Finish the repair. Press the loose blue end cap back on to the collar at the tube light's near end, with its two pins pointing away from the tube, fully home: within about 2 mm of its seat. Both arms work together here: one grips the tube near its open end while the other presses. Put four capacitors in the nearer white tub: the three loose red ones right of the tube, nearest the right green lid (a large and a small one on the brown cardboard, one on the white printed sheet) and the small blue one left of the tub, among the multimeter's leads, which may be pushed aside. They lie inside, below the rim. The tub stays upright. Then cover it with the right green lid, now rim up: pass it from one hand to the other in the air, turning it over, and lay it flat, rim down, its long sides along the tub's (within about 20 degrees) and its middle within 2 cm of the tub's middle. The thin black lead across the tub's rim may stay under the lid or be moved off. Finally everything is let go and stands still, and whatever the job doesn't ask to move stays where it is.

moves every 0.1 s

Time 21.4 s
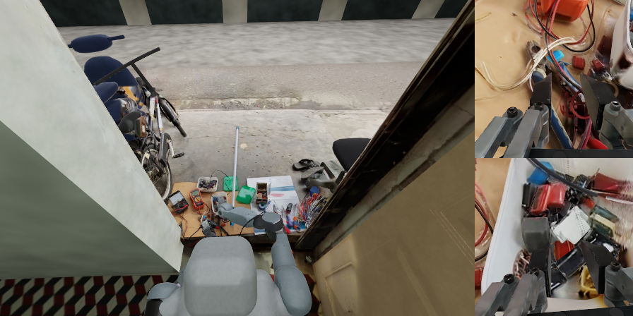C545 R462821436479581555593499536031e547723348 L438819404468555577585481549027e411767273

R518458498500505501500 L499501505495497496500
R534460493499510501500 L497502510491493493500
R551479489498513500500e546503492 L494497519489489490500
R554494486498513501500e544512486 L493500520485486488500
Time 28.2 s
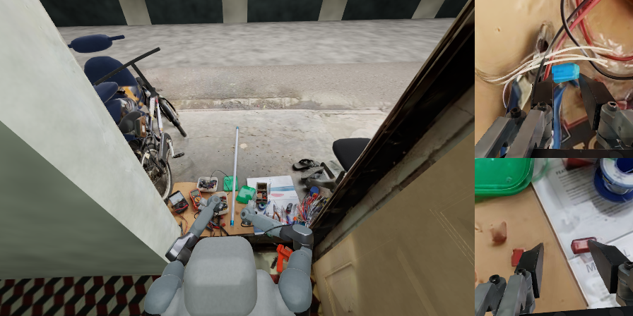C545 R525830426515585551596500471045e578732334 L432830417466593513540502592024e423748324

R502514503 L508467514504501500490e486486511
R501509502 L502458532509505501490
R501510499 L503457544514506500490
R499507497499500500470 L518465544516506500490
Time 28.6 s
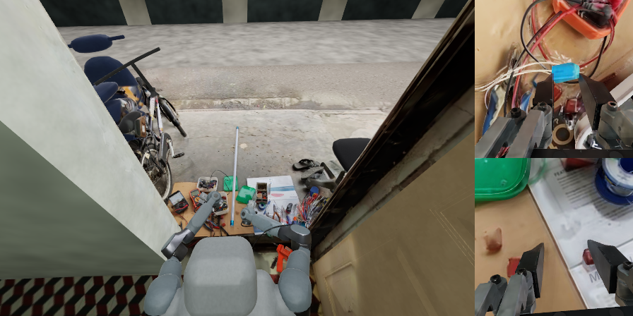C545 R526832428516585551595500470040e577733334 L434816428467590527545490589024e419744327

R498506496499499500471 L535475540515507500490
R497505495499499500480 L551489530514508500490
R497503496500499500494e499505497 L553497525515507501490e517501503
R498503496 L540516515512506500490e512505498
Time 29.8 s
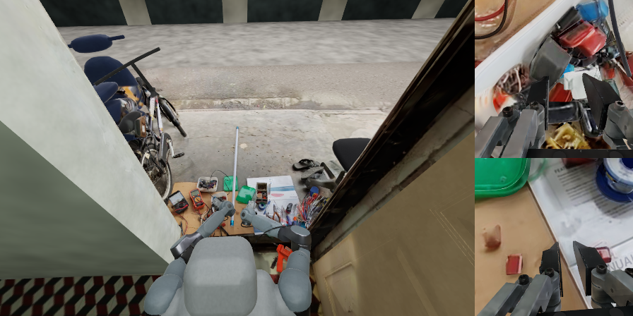C545 R525832427516584551596500471015e576734333 L457825440472580553555468577032e428747326

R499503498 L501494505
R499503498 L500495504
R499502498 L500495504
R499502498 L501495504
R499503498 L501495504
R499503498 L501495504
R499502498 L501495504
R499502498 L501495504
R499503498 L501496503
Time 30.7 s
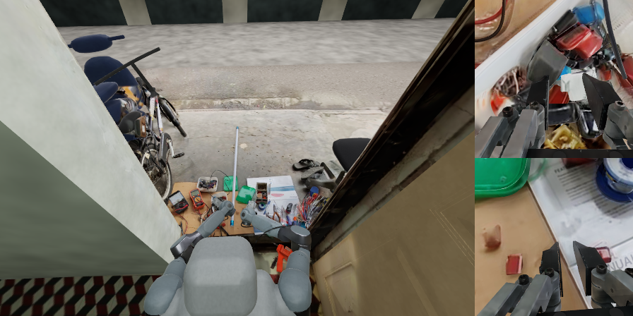C545 R525832427516584551596500471015e576734333 L457825441472580553555468577032e428746327

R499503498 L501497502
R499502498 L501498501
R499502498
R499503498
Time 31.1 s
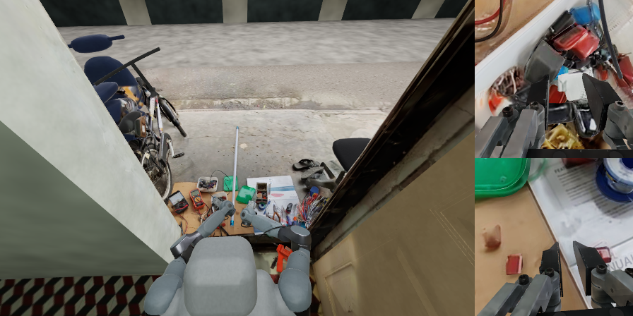C545 R525832427516584551596500471015e577734333 L458824441472580554555467577032e427746326

R499503498
R499497496 L500483500
R499491495499498500500 L500467499
R502484493500497500519 L505460481506499496500
R507478495501496500519 L508463461511497492500
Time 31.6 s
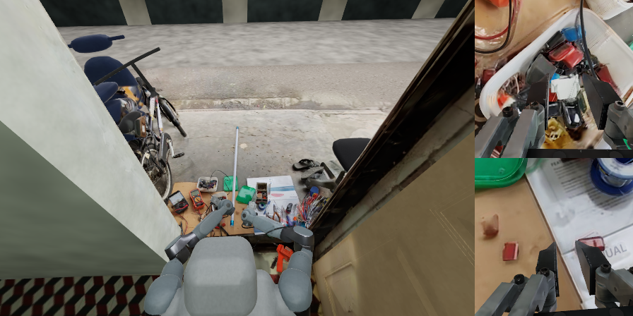C545 R526830423514585550596499474025e580733332 L456812436472577557552462577032e420748323

R511483493501496500523 L513484440511496490500
R515490492501496500513 L518493435512497489500
R510503497501497500508 L517500430512497489500
R503511503 L514500430512496490500
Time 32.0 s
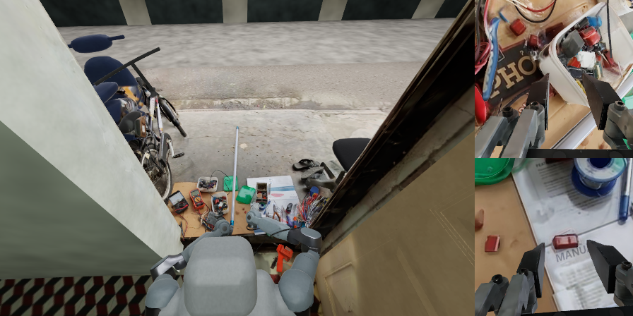C545 R531829420512585551598499478043e587731329 L459808411478569569539441571032e406757301

R499511505 L515501436510497491500e499527426
R500507506e495507498 L513501443509498492500e509526423
R501503506e497506497 L508504455505497492500
R499502505 L505502469503498494500
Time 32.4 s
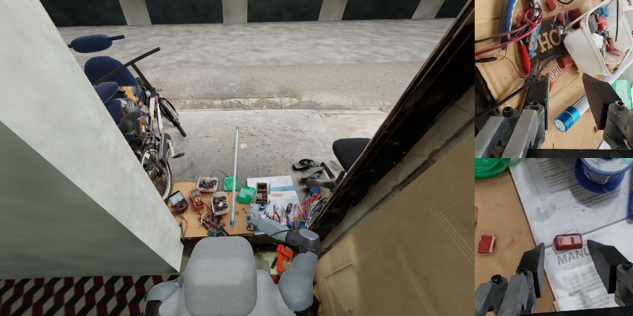C545 R531832422512585551598499478043e585733329 L462808391482563576530430565032e406765276

R500501503500500501471 L501499487503499498500e514508468
R500501501500500500471 L500501494e521510472
R501501500500500500480 L500504496
R502501500500500500488 L498501499
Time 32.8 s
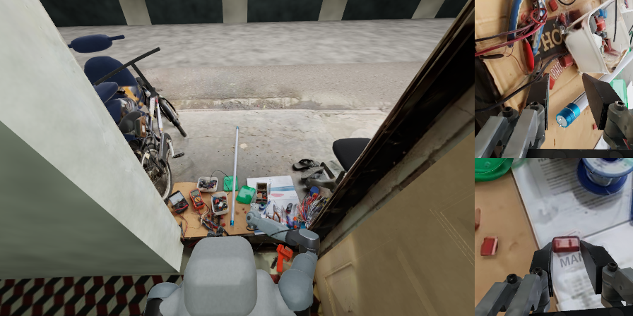C545 R530832422511585552598500478028e585733329 L462808389482561577529428563032e410767268

R501501500500500500488
R501501500500500500488
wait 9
R496488502
R492475503
R472463511502494500490
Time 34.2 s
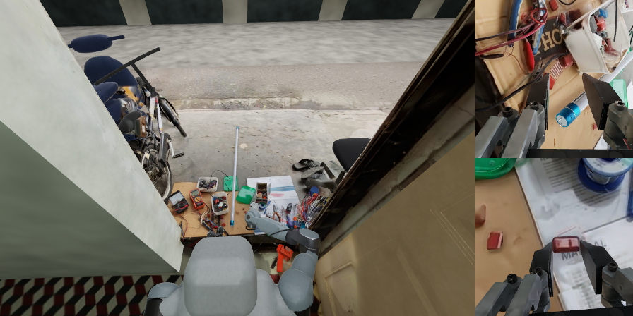C545 R528828421511586550598499480028e585732330 L462808388483561577529428564032e410767268

R455459519504487501490
R446462519504484501490
R447465518504484501490e483496512
R446469518504484501490e480498512
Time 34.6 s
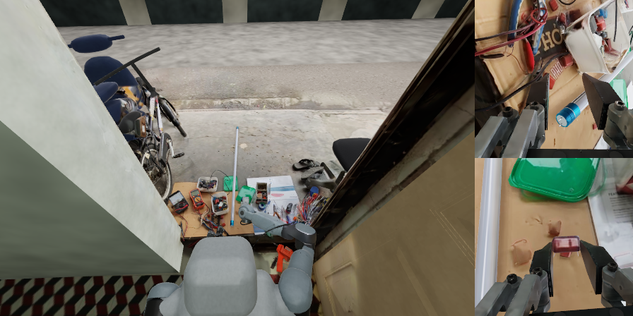C545 R508816427499584555600500502028e580729335 L462808388483561577529428564032e410767268

R444473518504485501490
R445481520504485501490
R445487520504485500490
R447493520503486499490
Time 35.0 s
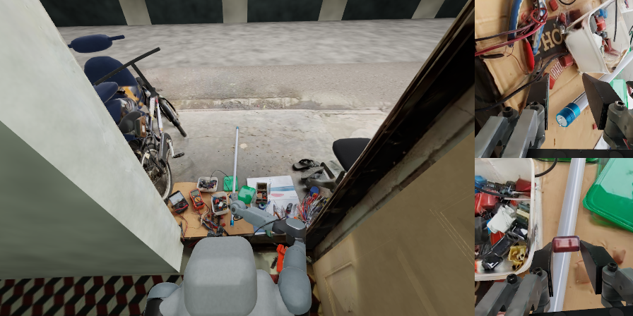C545 R484811433485582556597501525028e568727341 L462808388483561577529428564032e410767268

R444494520503485500490
R448500521503491500490
R453506521502497499490
R468521515
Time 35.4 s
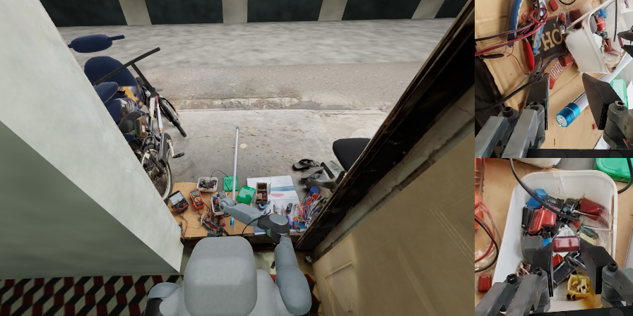C545 R462814439477580555593501537028e550726346 L462808388483561577529428564032e410767268

R487531512
R504532508
R503524505
R501508506501500500514
